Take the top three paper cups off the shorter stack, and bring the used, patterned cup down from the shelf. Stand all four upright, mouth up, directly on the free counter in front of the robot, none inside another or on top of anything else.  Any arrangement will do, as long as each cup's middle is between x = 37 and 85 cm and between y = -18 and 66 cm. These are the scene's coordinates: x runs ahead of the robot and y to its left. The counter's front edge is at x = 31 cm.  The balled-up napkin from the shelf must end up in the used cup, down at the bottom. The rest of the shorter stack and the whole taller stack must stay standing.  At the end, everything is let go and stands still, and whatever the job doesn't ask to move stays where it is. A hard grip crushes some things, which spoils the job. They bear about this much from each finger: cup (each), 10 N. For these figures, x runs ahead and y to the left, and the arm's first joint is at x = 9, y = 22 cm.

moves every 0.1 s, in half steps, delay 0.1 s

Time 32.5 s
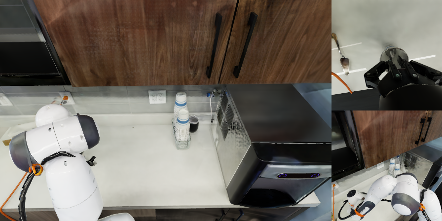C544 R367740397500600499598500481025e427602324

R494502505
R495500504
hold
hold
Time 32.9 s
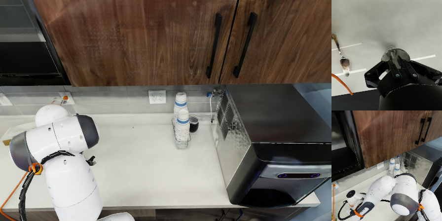C544 R366740398500600500598500481025e426603325

R503498498
R503498498
R503498498
R503498498
R503498498
R503498498
hold
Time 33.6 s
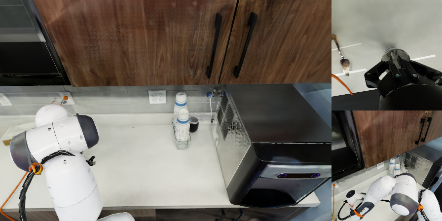C544 R366740398500600499598499481025e426603325

hold
R502476499
R500452500
R500406497
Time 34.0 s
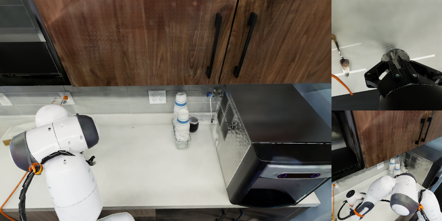C544 R367739398501600499598499481025e427602324

R501368494
R535354493497490490500
R572354496496482478500
R624396502493468460540
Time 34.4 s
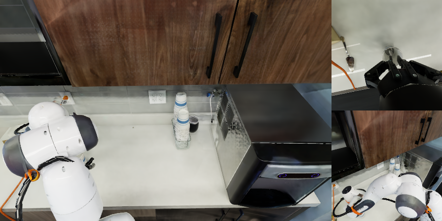C544 R370721399507600499598493483025e429598318

R663436510490456447540
R685470516489450438540
R688488521488448434540
R687492522489446433540
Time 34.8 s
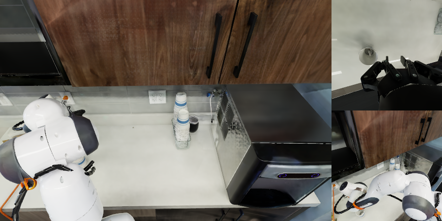C544 R393711402535594500594465501053e432594313

R683490520489444433531
R678492513485440434521
R673492507482436433512
R666488505476434435500
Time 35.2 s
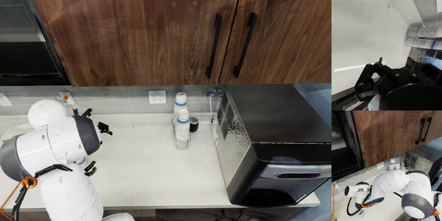C544 R425708408569571513566431529089e433594314

R663484500472434436500
R658480496469434436500
R655478493466436435500
R650478490462438433500
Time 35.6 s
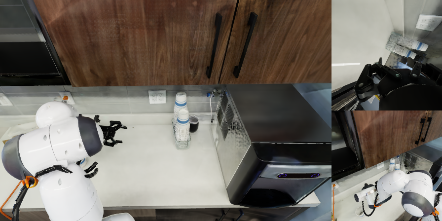C544 R450705413584545532525418551089e435594314

R646478488459442433500
R640480487455446431500
R638482486456450428500
R633482487455454424500
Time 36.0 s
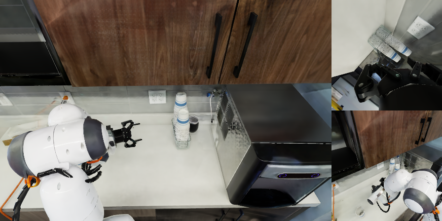C544 R474700417584519550478426564089e438593313

R630484487454458422500
R627484489453464415500e373534511
R627480499451462405500e352558536
R644474509450464390500e332592566
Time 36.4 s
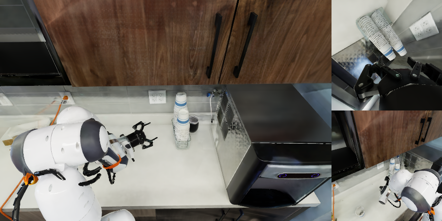C544 R489698416580503561451445567089e434595315

R665466516452466381500e322630597
R649466515461474392500e332644599
R612476513470482410500e351652595
R553498510481488444500
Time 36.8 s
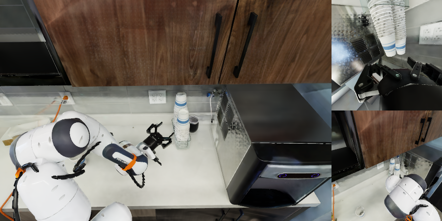C544 R512691417567478571426486566089e420605323

R513516508486492468500
R500522500489494486500
R506522491492500493500
R512518483493502498500
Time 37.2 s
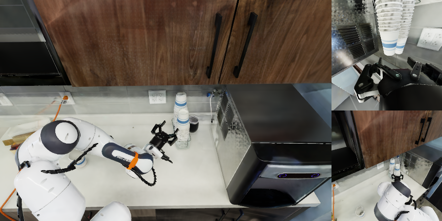C544 R512690421560472575421498562089e410615329

R517518480492504499500
R517518480493504500500
R513518480494504502500
R508516487494504502500
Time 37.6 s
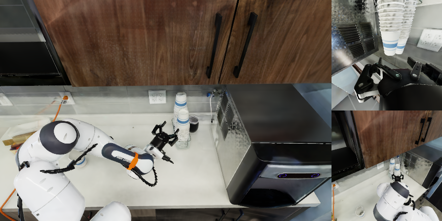C544 R513691419560472575422500562089e409617330

R505512494
R502506499
hold
hold
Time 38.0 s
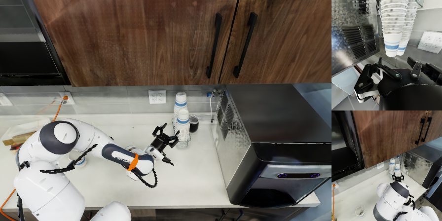C544 R514693418561474575422501563089e409617330

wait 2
R513504518
R525508534
R545514556e491564544
R561520577e491590562
R564522585
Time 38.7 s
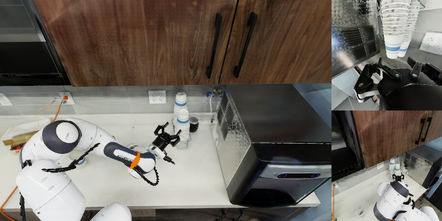C544 R517693421562475574423500564089e410619332

R561524587
R553524577e492606559
R546524568e490600550
R533520558503494500500
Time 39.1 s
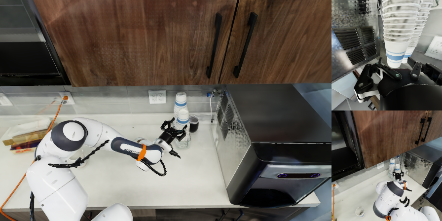C544 R527695432563475574424501565089e411629340

R525516549503494500500
R515514534e486566521
R511510522e486550515
R505506514
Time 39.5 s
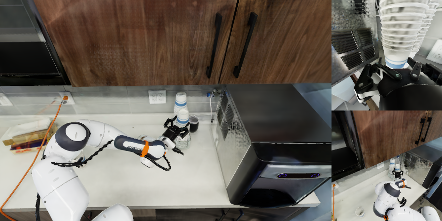C544 R530696437561475575423502564089e410636343

R500506510
R498506507
R498504507
R498502504
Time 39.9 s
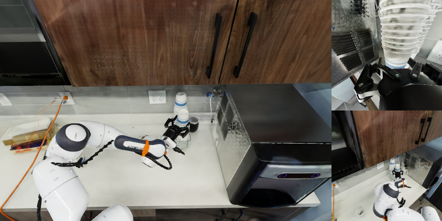C544 R531697438561475575423502563089e410638344

R498502504
hold
hold
hold
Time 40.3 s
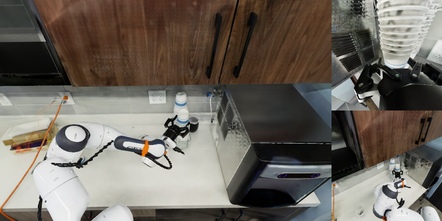C544 R530697439561474575422501563089e409640344

hold
hold
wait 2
R500500497500502500487
R499500498500502500487
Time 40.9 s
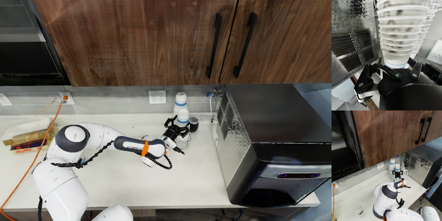C544 R530697438561474575422501563086e408641344

R499500498500500500490e483520498
Re480528497
hold
hold
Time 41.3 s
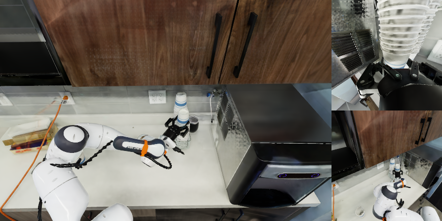C544 R530697438561475575423500564076e407642344

R500484500
R503466500e476516491
R503424500e472492479
R498392501
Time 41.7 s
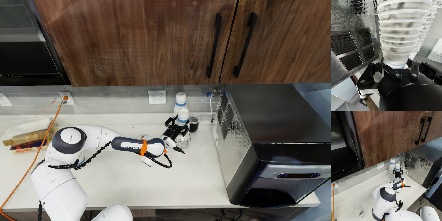C544 R531693438561474575423500564076e405643342

R494368499
R497358492
R501384484e485436461
R504414482498502507500e493444468
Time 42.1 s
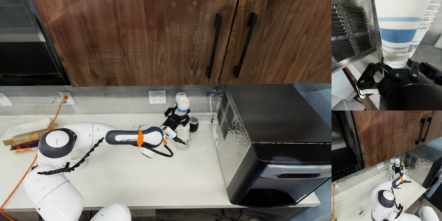C544 R530671441560471575422502563076e400640338

R505458484498502507500
R505490486496500505500
R504508489496500505500
R506512488496500505500
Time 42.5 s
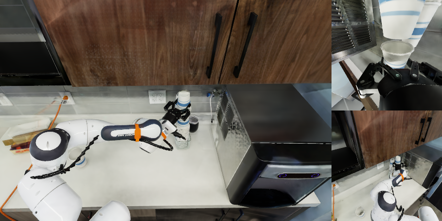C544 R530664440561472574423501563076e399637336

R504510489496500505500
R503510490
R502508493
R501506494
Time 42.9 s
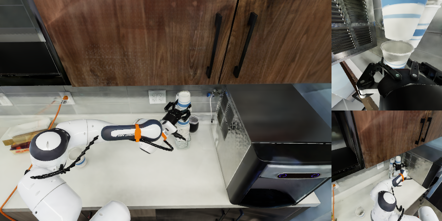C544 R530665439561473575423501563076e399637336

R500504497
hold
hold
hold
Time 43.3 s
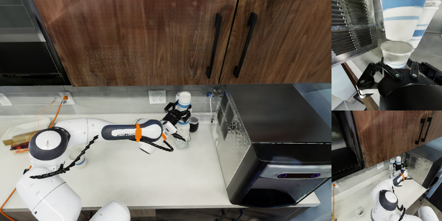C544 R531666438562475575423499563076e400634335

hold
hold
R478498491504496505500
R458496481510492513500
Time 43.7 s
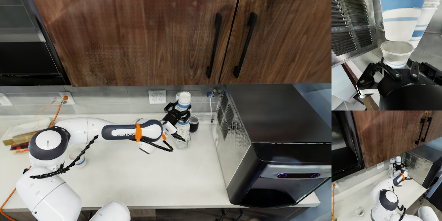C544 R530666438562475575423499563076e399633334

R414498459521486534500
R379496439531480552500
R349506433541472571500
R335518431548468587500
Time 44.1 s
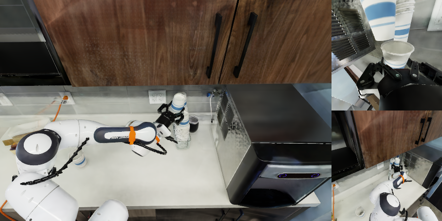C544 R515667434559479578419477555076e395625323

R334542450553464603500
R342560469554462615500
R350570488553464623500
R357576500551466627500
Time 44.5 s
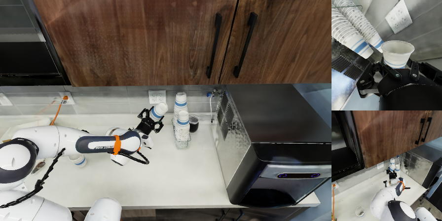C544 R489675429551488585432434531076e394612307

R357578510547470632500
R356578516544472635500
R356576518538474637500
R361574522534478638500
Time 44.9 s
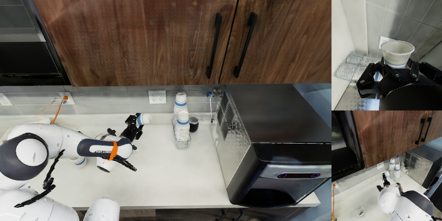C544 R459692431537501593492400504076e407600302

R366574526526484638500
R367574530521488637500
R367578533515492636500
R367588533510496636500
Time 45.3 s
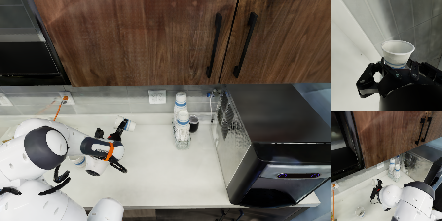C544 R433703433521510597557418496076e414597306

R368602534498498634500
R370616533492500632500e465554566
R392632534487504615500
R414646532483508600500
